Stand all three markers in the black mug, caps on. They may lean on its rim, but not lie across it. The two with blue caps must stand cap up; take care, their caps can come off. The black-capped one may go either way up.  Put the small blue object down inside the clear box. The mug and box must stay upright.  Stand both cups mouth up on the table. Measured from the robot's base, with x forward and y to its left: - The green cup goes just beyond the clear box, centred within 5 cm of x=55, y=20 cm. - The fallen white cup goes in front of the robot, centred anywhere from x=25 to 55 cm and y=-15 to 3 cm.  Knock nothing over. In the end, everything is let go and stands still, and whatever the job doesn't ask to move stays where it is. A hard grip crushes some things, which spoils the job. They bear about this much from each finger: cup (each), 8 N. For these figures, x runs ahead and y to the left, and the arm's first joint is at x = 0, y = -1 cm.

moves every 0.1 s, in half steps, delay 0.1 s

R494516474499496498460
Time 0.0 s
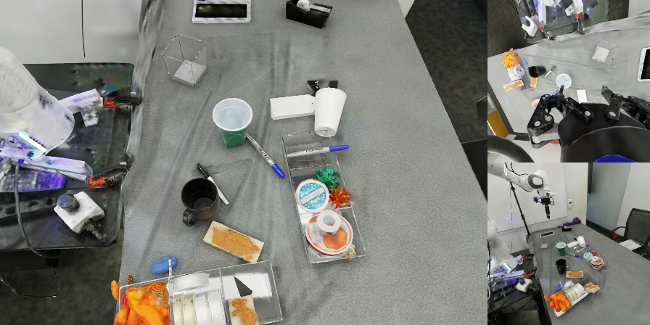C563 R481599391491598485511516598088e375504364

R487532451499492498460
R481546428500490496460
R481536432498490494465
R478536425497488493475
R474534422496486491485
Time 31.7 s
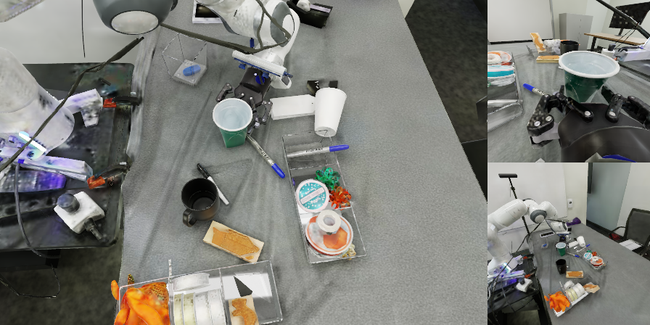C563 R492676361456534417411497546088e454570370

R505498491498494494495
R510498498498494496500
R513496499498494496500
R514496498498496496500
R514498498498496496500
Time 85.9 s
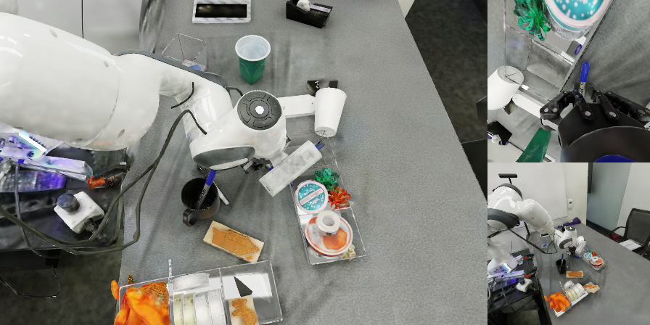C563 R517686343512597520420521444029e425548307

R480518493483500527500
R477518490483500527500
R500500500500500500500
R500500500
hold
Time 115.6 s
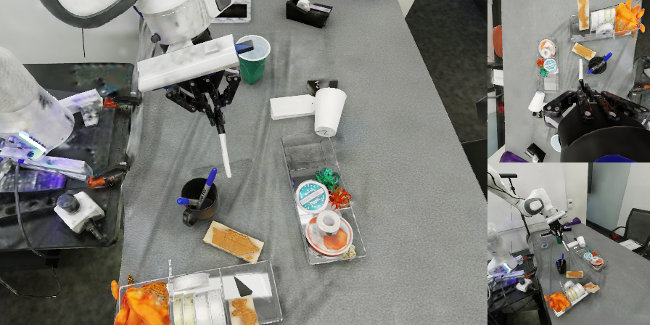C563 R489620331524595478403522491013e368505346

R480470472542524509490
R480476472544524508490
R482482473544524508490
R480488473546524507490
R482496477546524507490
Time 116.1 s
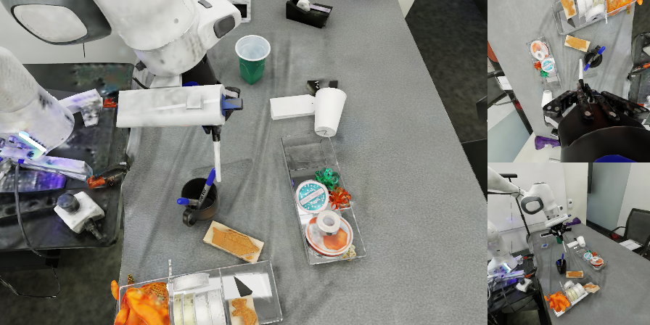C563 R487616323520598502403520516013e366506340

R483500479546524507490
R484512483546524507490
R488520486544522508490
R492520490533514506490
R494522496525508507490
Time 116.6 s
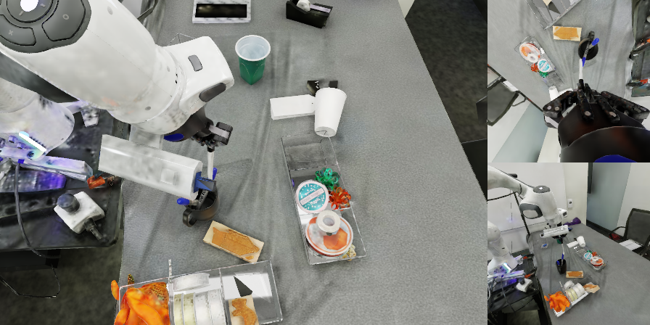C563 R485618318522594527408510538013e367508335

R496520502518506506490
R495520504516504507490
R494518502513502505490
R494516500513502505490
R494516500512502504490
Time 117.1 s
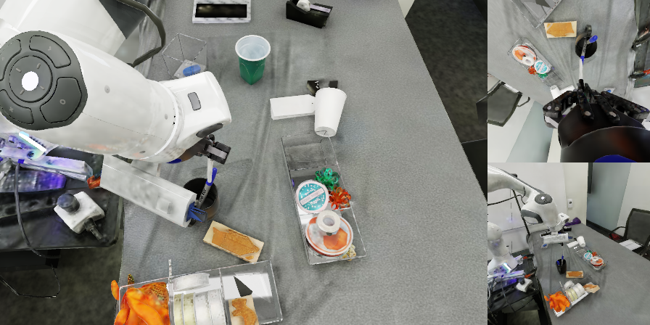C563 R485623317523591535411505546013e372508334

R494514500512502504490
R494510502510500504490
R495504504508498503490
R495498504505496502490
R496496506505494502490
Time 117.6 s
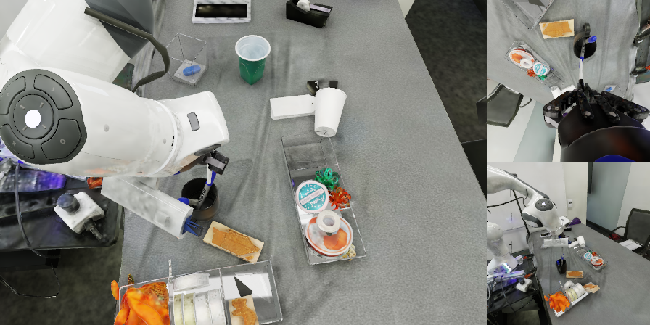C563 R485626316523589539413502549013e375508334

R496496506505494502490
R494496507503494503490
R495496504
R497496503
hold
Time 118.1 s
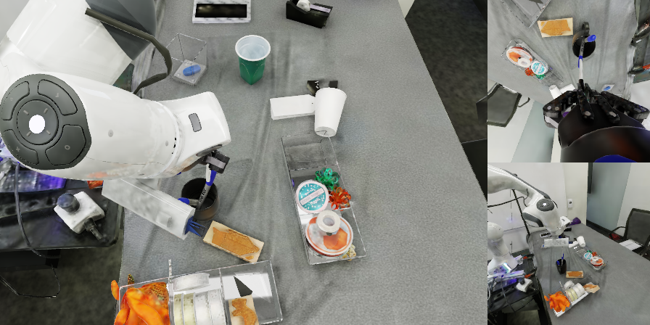C563 R484625317522589541412500547013e376507334

hold
hold
hold
R498516494
R496530491
R497544488
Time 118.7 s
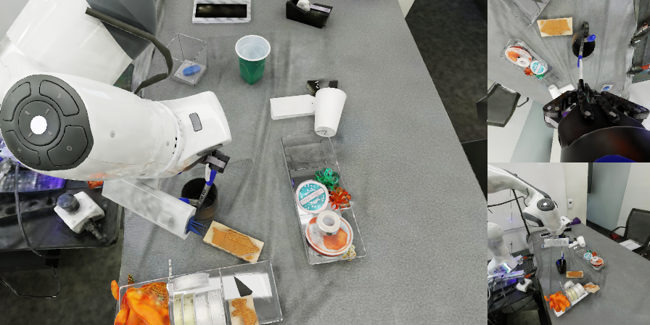C563 R484625317521589541411499546013e377507334

R498550486
R499558483
R501564480
R504568479495504498490
R505570481496504495490
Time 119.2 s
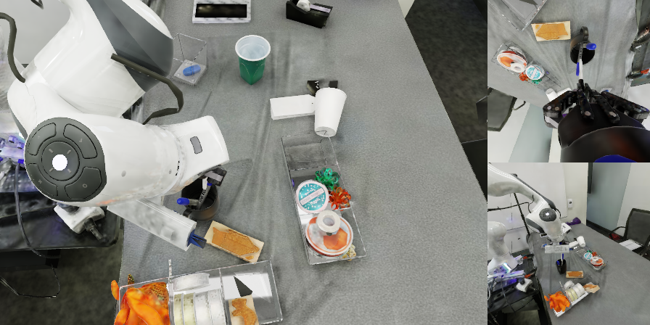C563 R482635315519589542411498546013e384508334

R502576484498504494490
R502584488502504495490
R503580492505504496490
R509574496505506496490
R514566497504506494490
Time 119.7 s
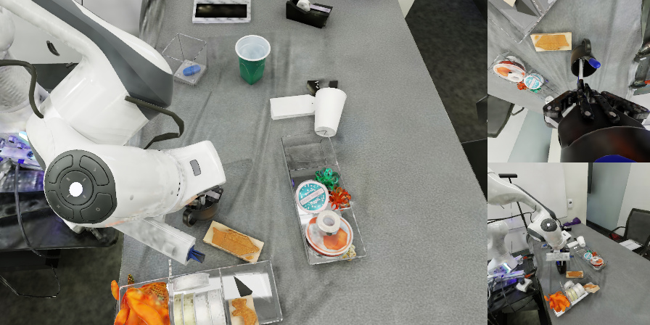C563 R480647311519590540411499545013e385512324

R513560495502506495490
R513550495500506496490
R513540495499506498490
R516526496499506498514
R516516496498506496510
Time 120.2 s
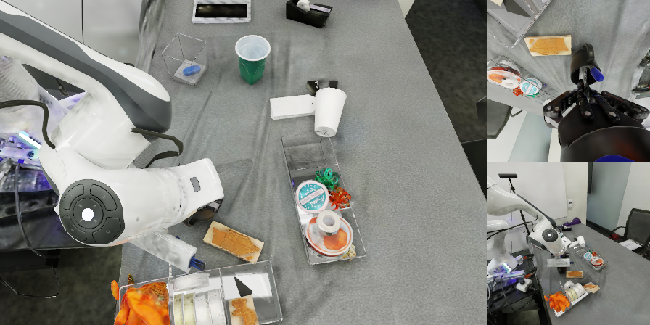C563 R480655311519588542410498545013e386517315

R517508493497506497510
R516506491497506497500
R516506491497506497500
R516506491497506497500
R513506495
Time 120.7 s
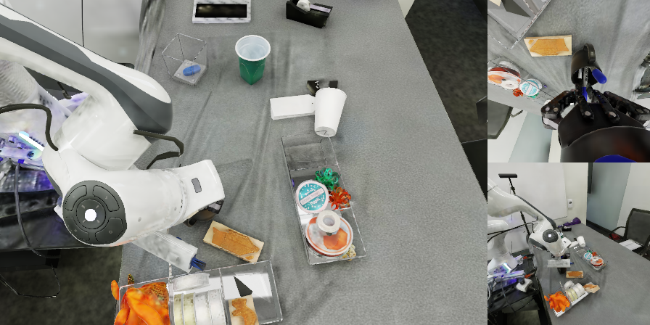C563 R480656311520589542411499545022e386518313

R507504497
R504504498
hold
hold
R494478490
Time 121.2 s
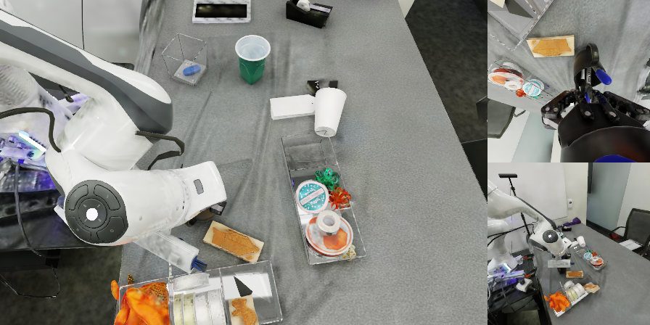C563 R482657311522589541412500547022e385519312

R489456479
R485422474
R476394473
R471368477500498504540
R470354484500496504540
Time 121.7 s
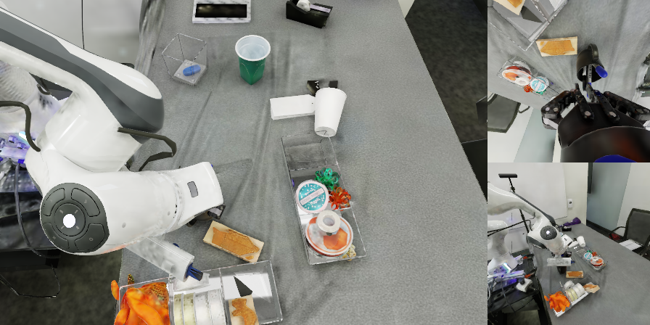C563 R483647306525588541413502549024e381517315

R469356493499494507540
R469402504499494509540
R470408512499494509540
R474446521504496509534
R477468522506498508525
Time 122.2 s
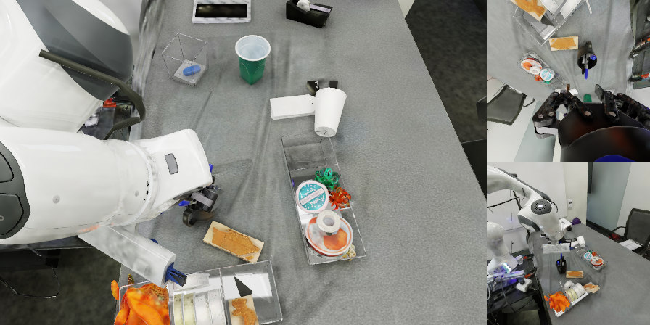C563 R481623301525589538412504548067e374509331

R478492524507496508516
R476504527507496508507
R478506531507496508500
R480506530507496508500
R484506524506496504500
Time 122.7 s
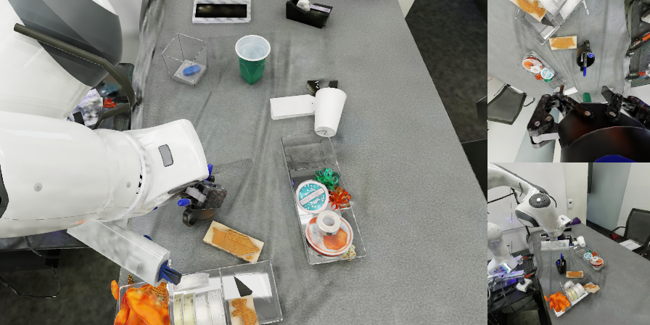C563 R480619302524589539412502548088e372508333

R488508518
R491508510
R496504506
hold
hold
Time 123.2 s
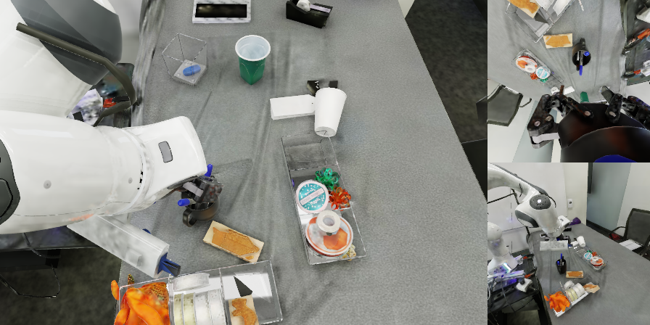C563 R478620304521589541412500547088e372508333

hold
hold
hold
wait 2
R516510513501514508500
R534520529503530514500
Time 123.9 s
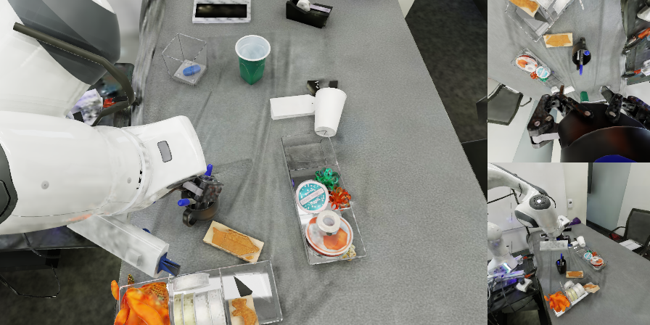C563 R478620305522588541412500547088e372508333

R550528542506542519500
R563536548505550524500
R566542544504554526500
R565544538501556528500
R565546532498556527500
